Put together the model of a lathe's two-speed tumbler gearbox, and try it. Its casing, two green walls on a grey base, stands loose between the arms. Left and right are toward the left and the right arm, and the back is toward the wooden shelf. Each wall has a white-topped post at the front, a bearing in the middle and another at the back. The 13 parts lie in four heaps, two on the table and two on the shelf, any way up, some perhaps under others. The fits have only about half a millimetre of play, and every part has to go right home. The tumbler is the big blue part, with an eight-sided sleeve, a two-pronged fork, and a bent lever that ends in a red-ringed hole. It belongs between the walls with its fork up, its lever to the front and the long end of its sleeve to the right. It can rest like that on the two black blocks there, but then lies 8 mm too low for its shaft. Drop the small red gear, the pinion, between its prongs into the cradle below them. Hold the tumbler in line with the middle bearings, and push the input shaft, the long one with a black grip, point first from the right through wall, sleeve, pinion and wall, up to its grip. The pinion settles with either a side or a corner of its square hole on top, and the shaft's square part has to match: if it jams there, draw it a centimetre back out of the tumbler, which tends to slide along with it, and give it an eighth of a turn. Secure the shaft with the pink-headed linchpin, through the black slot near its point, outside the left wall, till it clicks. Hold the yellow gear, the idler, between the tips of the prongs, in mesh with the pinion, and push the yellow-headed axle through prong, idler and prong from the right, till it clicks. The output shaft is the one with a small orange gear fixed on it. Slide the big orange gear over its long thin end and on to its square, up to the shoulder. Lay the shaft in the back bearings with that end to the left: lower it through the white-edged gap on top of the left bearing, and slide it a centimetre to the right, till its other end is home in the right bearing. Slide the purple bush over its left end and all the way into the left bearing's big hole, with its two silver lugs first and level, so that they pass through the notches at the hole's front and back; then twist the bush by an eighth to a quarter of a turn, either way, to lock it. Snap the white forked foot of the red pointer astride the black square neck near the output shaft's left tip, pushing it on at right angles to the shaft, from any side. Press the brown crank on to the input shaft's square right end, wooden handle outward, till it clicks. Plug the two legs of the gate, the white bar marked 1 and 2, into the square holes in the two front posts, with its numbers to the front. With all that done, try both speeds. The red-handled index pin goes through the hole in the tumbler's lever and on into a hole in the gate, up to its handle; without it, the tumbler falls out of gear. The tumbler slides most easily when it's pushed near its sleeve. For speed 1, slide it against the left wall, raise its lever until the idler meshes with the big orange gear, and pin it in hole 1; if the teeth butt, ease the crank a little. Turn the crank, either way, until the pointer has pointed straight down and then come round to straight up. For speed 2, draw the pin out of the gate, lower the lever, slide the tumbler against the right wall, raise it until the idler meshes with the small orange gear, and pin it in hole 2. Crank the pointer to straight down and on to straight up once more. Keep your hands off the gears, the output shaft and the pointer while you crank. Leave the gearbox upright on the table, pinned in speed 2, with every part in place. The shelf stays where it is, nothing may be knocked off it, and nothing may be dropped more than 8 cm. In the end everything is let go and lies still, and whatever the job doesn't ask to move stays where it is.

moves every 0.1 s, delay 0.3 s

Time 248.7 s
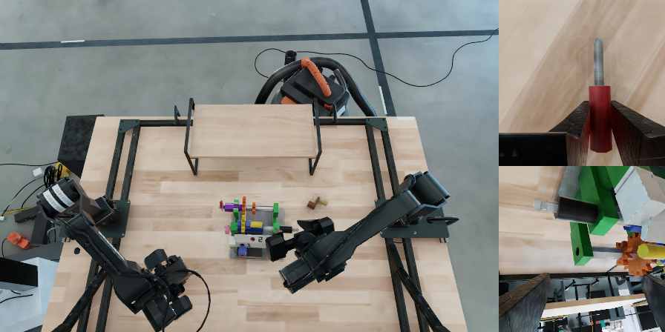C564 R524722310463573558408478468067 L448753277531593522554502416015

R508501505491511508500
R506501505493508506500
R504501503496504504500
R503500502497504503500
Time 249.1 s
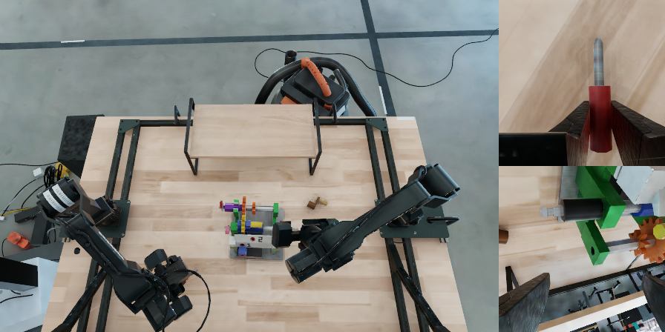C564 R527722313463575555408464485067 L448753277531593522554502416015

R504501502496505503500
R504501503496505504500
R504501503496505504500
R504500503496505504500
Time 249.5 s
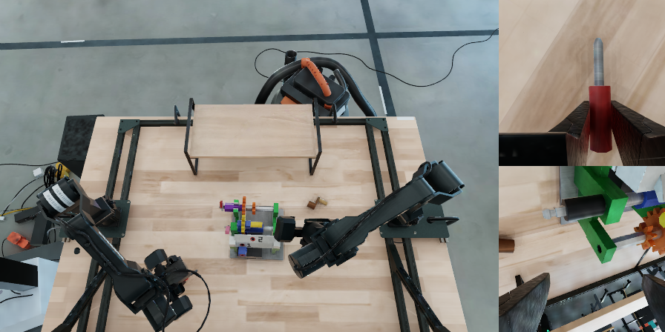C564 R529722314462576553409458495067 L448753277531593522554502416015

R503500502497503503500
hold
hold
hold
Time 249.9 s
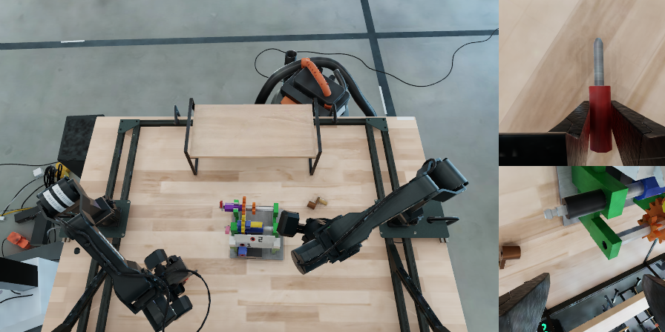C564 R530722315462577552412453504067 L448753277531593522554502416015

hold
R504501503495506503500
R508502506491511507500
R510503507489514510500
R510504507489514510500
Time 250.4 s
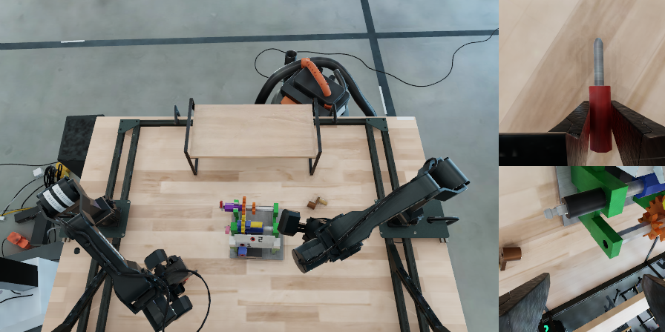C564 R531722315461577551412452505067 L448753277531593522554502416015

R510504507489514510500
R510504507489514510500
R510504507489513510500
R510505507489513509500
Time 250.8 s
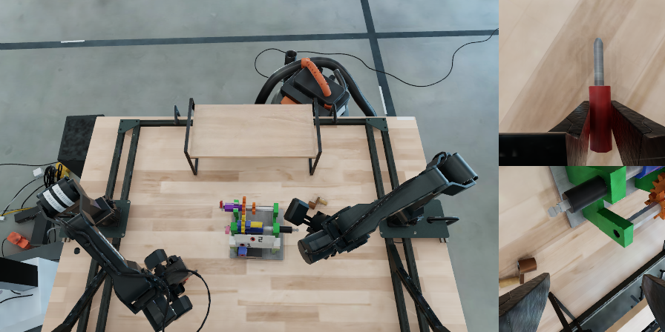C564 R535723318461579547422444528067 L448753277531593522554502416015

R510506507488514509500
R510506507488514509500
R510506507489514509500
R509506507489513509500
